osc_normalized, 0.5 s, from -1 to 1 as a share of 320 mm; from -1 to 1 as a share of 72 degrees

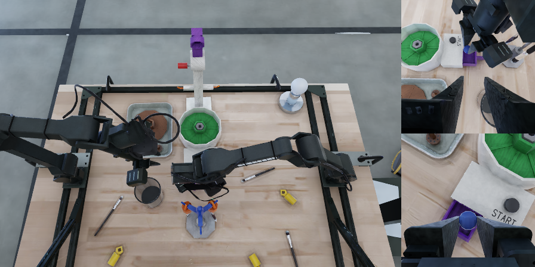R 11 27 76, 35 21 -92, 53 -85 1, 23. L 0 144 203, 2 -60 -80, -100 -2 -1, 26. Camera -294 4 1020, 42 1 -91, 0 -100 -1

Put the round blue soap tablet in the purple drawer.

[-0.008, 0.021, -0.021, 0.019, -0.033, 0.003, 1.00, 0.000, 0.000, 0.000, 0.000, 0.000, 0.000, 0.34]
